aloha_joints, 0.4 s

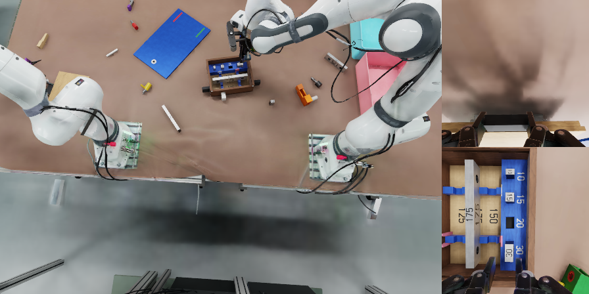R joints 14 25 34 -116 -16 140 -44, 403 -60 106, -2 9 -100, 98 21 0, 26. L joints 61 34 6 -111 -16 99 -7, 215 872 38, -9 -70 -71, 99 -13 0, 51. Camera -246 9 1035, 22 1 -98, 6 -100 0
[1.065, 0.586, 0.107, -1.931, -0.276, 1.732, -0.124, 0.60, 0.253, 0.442, 0.594, -2.029, -0.288, 2.440, -0.760, 0.30]

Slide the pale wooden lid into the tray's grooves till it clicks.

[0.992, 0.350, 0.128, -2.169, -0.252, 1.964, -0.169, 0.13, 0.253, 0.442, 0.594, -2.029, -0.288, 2.440, -0.760, 0.29]
